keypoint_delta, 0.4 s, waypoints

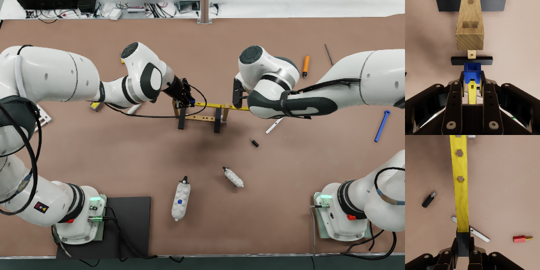R 251 903 442, 32 95 -4, 10 1 100, 18. L -47 901 475, 50 86 -5, 11 0 99, 24. Camera 1055, 0 94 34, 100 0 0

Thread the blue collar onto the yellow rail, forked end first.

R500500500502500517498500482 L505500499499500476505500524
